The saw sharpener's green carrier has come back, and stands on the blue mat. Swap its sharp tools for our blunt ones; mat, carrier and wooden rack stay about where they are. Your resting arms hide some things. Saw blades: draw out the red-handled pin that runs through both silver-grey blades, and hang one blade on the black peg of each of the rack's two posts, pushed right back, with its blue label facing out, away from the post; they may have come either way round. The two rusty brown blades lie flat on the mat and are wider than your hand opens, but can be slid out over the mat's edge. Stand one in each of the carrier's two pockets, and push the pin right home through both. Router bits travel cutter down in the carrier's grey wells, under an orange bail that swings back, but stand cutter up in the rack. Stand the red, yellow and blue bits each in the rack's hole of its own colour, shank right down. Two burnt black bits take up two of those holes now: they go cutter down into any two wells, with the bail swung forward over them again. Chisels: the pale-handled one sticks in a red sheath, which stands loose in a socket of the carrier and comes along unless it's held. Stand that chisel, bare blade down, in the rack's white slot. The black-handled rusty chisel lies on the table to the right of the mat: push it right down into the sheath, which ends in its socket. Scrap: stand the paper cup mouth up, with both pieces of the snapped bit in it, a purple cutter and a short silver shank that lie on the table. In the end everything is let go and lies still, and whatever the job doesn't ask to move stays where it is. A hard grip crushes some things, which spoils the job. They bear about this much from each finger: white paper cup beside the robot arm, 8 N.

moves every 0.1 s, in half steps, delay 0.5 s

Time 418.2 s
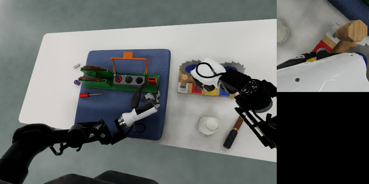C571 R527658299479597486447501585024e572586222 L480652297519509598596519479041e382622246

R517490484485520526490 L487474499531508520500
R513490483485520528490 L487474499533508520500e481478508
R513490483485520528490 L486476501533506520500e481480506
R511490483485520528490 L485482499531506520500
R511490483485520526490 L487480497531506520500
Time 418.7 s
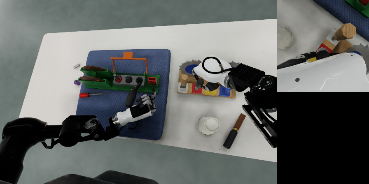C571 R527651298467593482453500588024e574584220 L478646296529486595589541479041e378615250

R508490482485520526490 L487478499531506520500
R506490482485520528490 L487478499531506520500
R504490483485520528490 L488478501532504518496
R504490483485520528490 L487480499532504518500
R503490485485520526490 L487482499533504520500
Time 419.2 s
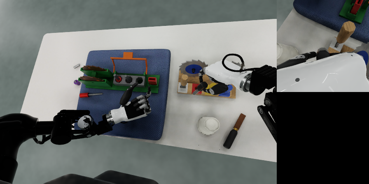C571 R529648293442579479469503595024e576585215 L475640294541465584578561488041e375609253

R503492483485520526490 L485480499533502520500
R499490484485520528490 L485482499533502520500
R494490483485520526490 L487484499532504518500
R492490483485520526490 L488482501534504517500
R490490484485518528490 L488484501534502517500
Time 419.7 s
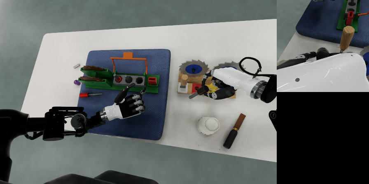C571 R529645289421558482484510598024e578586210 L473635293552450569566575504041e372602256

R490490484487518527490 L486484503532502518500
R488490484487520527490 L486484503532502518500
R484492485485520526490 L486484503534502517500e482488492
R483492485485518526490 L488486501534502517500e481492490
R481490488487518525490 L484492501532500516500
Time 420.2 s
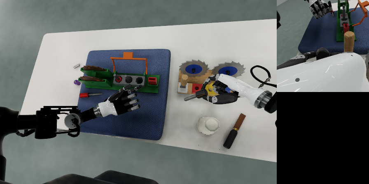C571 R527643285407534491499521598024e579587204 L470630292564441550553580526041e369596257

R481490490487518525490 L486490503534502515500
R479490490489516523490 L489488504534502515500
R479492490488514521490 L489488506536502515500
R478492492488514521490 L489488506536502515496e483498487
R478492494490514521490 L488490509534502515500e481500486
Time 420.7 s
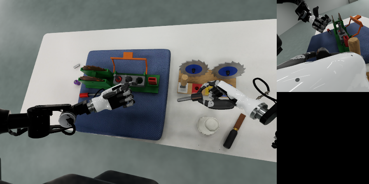C571 R523640282401510505509534594024e580588198 L468627292575440529542576550041e365592256

R474492495492512520490 L485502507532502516500
R474492495492512518490e499502496 L490496508534502515500
R473492498492512518490e500504498 L492490510535502513500
R473492498491510516490 L492490510535504513500e490500492
R473494500491510516490 L494494511535504513500e490504492
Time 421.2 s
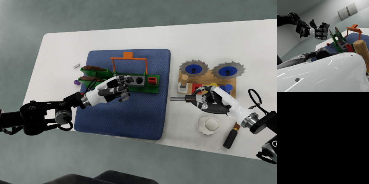C571 R518638280402492520514546588024e580590195 L466623292583445506535561571039e363589255

R473494500491510516490 L492506510532502514500
R474494502493510516490 L500502508534504513500
R472494502495508513490 L504498509535506513500
R472494504495508513490 L510502510535506513500e507508503
R475494505495508513490 L514506509535506513500e507516503
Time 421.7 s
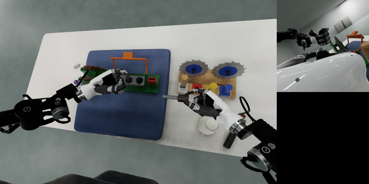C571 R511636280407479531515555582024e579592193 L465621293589457486532539586038e361588254

R484496503496504509490 L507512505518504506500
R486498503497502507490 L509510502511504504500
R485496505497504507490 L513510501516504507500
R483496506495504507490 L513510503518504506500
R483496506497504507490 L513508501513502503500e506520499
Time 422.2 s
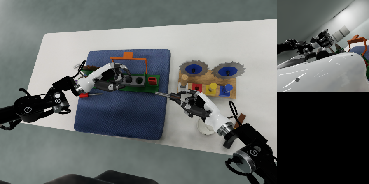C571 R505635281414470540515562577024e577596193 L466621295592476470533513593038e362587255

R485494507499504506490 L513508501509502502500e503524497
R485494505497504507490 L508518498505502503500
R489496504497502505490 L508514500507502503500
R489496504499502504490 L508508500506502501500
R489496506 L506508501504500501500
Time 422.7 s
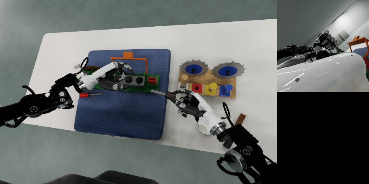C571 R501635282417467544514565575024e576599194 L469623295592486464536501593038e365589256

R489496504499502504490 L506508501504500501500
R491496504 L506508499e501518494
R493496504 L506508499502502502500e501520494
R493496504499502504490 L503514497500500502500
R495496503 L502506500
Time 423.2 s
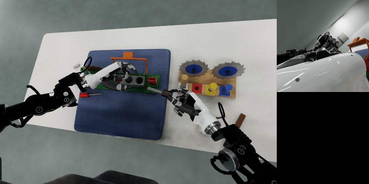C571 R498634284419465547514567573024e575602195 L471626295592490462538496592038e366593256

R495496503 L504504499502500502500
R495498503 L504506501
R493498504500502502490 L506506501502502502500
R493498504 L506506501
R491496504499500504490 L506504499504502499500e503518493
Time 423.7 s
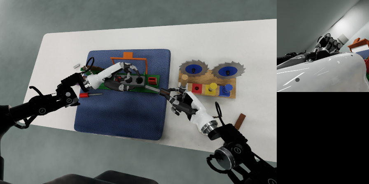C571 R497634285421464549513568572024e574603196 L472628295592492461538494592038e367595256

R491496506 L506506499e500520492
R493498506 L503514497500500502500
R497498505 L502508498
hold
hold
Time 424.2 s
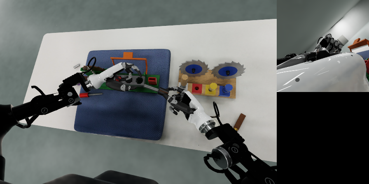C571 R495634285422463550513569572024e573605196 L474628296592494460539492592038e368596256

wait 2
L505500497500498498500
L509500494
L510500490498498498500
L508498490499496496500
L508498490
L508500490
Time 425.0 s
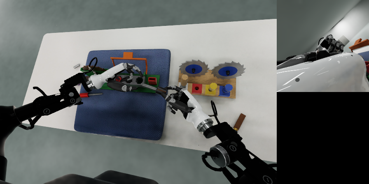C571 R494633286422462550512569571024e572605197 L474630295592495460539491591038e369599256

L507498492500498498500
L505500495e498514492
L505500495e501512494
L507504494
L509500494
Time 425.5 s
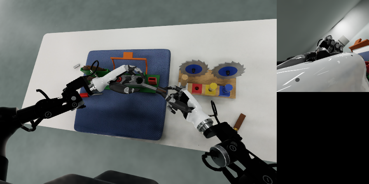C571 R494633286422462550512569571024e572605197 L476630294592493462537491592038e369600255

L509498494
L505498495
L505498497
L507498496
L509498496
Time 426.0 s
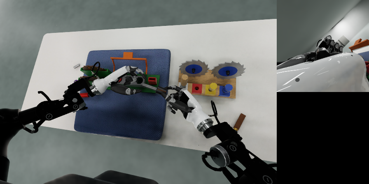C571 R494633286422462550512569571024e572605197 L478630293593492463536491593038e369602254

L509498494
L507498496
L505498497500502500465
L502500498500502500465
L500500498500500500494
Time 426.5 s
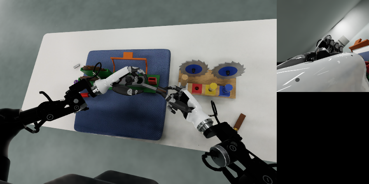C571 R494633286422462550512569571024e572605197 L479630292593492463536491593038e370602255

L500500498500500500494
L500500498500500500494
hold
R500500500500502500526
R502500500500502500526
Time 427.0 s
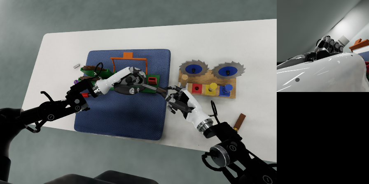C571 R494633286422462550512569571024e572605197 L480629292593492463536491593011e370602255

R502502498500500500516
R500502498500500500505
R503504497
R505504497
R510506492 L493492506508506510494
R516508488 L486486509516512519494
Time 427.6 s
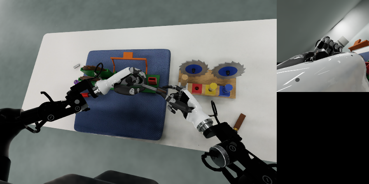C571 R494633286422462550512569572038e572606197 L480630291593492463536491593011e370602255

R520510490 L481476518523512524494
R520510490 L480478521524512526494
R520510490 L480478523524514526494
R520510490 L483482524526514525494
R513506493 L483486526526514527494
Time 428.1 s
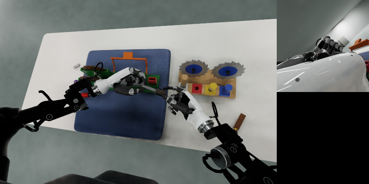C571 R495634285423461550512569572039e573605196 L479629291591498460540490591011e370600256

R506502499 L485488526526514527494
L487488527526514525494
L489492525526514525494
L492498522526516527494
L494500520524516526494
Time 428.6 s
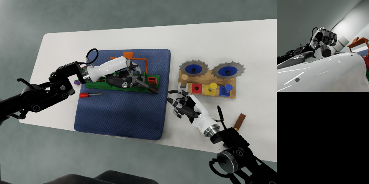C571 R499636282423462550512569571039e574603193 L475627295582528450555483582011e368587259

L496502521524516526494
L496506519524516526494
L499508516524516526494
L501512514523516524494
L504504509515510513494
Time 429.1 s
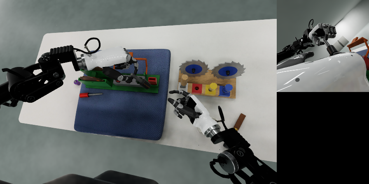C571 R500636282423462550513569571039e574603193 L471627300564558450570482569011e372577262

L504506507511508512494
L500514508514508515494
L503510505513508514494
L503510505511508512494
L501512504510508510494
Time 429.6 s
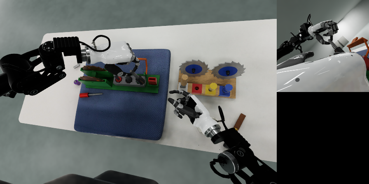C571 R500636282423462550513569571039e574603193 L469631304542580457582487556011e378571265

L501510504510506510494
L503508503508506509494
L504508501508506507494
L503508503506504507494
L502506502506504507494
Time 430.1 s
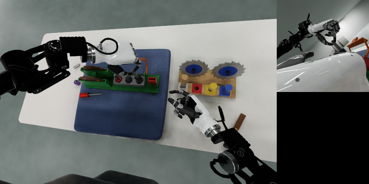C571 R500636282422462550513569571039e574603193 L469635305529588463587492549011e382569266

L503506503505504505494
L502506502505504505494
L502506502505504505494
L502502502
L502504502505502503494
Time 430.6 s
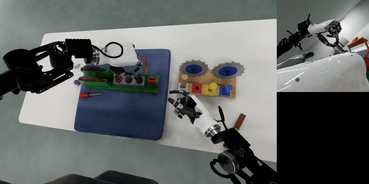C571 R500636282422462550513569571039e574603193 L468638306521592468589495545011e385568267

L502506502505502505494
L504506499505504505494
L502506502505504505494
L502506502
L504506501505502503494e502508502
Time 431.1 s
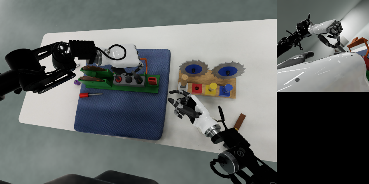C571 R500636282422462550513569571039e574603193 L468640307516594471591497542011e386567267

L503506503505502505494
L502506498
hold
hold
hold
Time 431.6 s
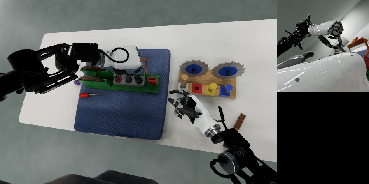C571 R500636282422462550513569571039e574603193 L468641307512596474592499540011e388567268

hold
L502504500
L502508498
L502510498502500502494
L502508498
L503506495
L502506498
L502508498
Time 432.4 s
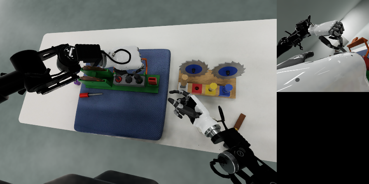C571 R500636282422462550513569571039e574603193 L468643307510596475592500540011e388568268

L502508500
L502508500
L500508500
L500508500
L502508500
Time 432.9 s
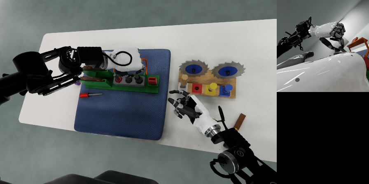C571 R500636282422462550513569571039e574603193 L468644307509597476592501540011e388569268

L502508502
L500506502
hold
hold
hold
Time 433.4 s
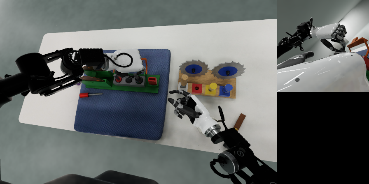C571 R500636282422462550513569571039e574603193 L468647306509597476592501539011e389570268

L502504500
L502508500
L500512500
L500510500
L500508500
L500508500
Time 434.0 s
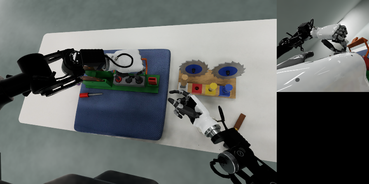C571 R500636282422462550513569571039e574603193 L468647307509597476592501539011e389571268

L500508500
L500508500
L500508500
L500506500
L500506500
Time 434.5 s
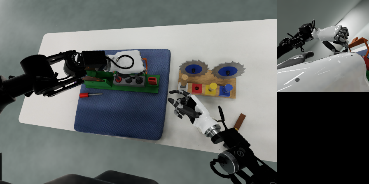C571 R500636282422462550513569571039e574603193 L468650306509597476592501539011e389572268

L500508502
L500508502
L500508500
L500508500
L500506500
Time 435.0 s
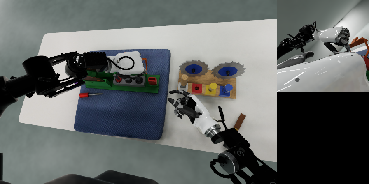C571 R500636282422462550513569571039e574603193 L468651306509597476592501539011e389573269

hold
hold
hold
hold
L500500500500500500528
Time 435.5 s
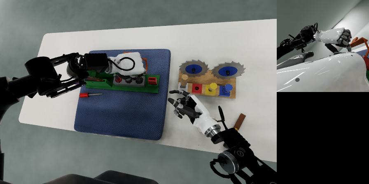C571 R500636282422462550513569571039e574603193 L468653306509597476592501539011e390574269

L500500500500500500528
L500500500500500500516
hold
L500496500
L500494502
L499486504
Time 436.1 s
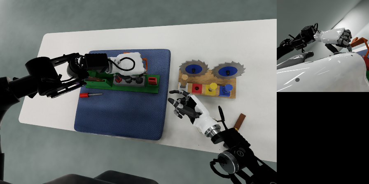C571 R500636282422462550513569571040e574603193 L468654306509597476592501539021e390574269

L497480505
L497474507
L497476507
L497476505
L497476505
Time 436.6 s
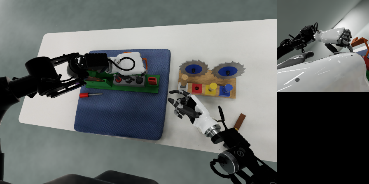C571 R500636282422462550513569571040e574603193 L468653307509597476592501539029e390573269

L491474506500498500500
L487474507500496500500
L481478508500494500500
L477480507
L475484507500494498500
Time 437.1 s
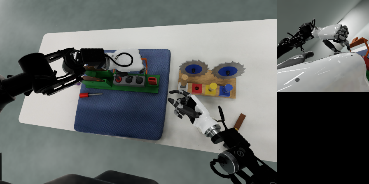C571 R500636282422462550513569571040e574603193 L468648308509597476592501539029e389571268

L473486506
L471490506500494500500
L471490506
L470494504500496500500
L470496504500496500500
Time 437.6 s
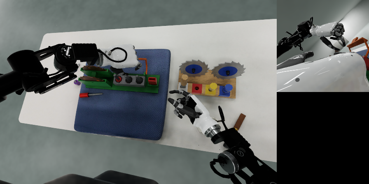C571 R500636282422462550513569571040e574603193 L463643310511597477590500543029e385568267

L470498504500494500500
L470498504
L480500502
L484502499500496500500
L481504498
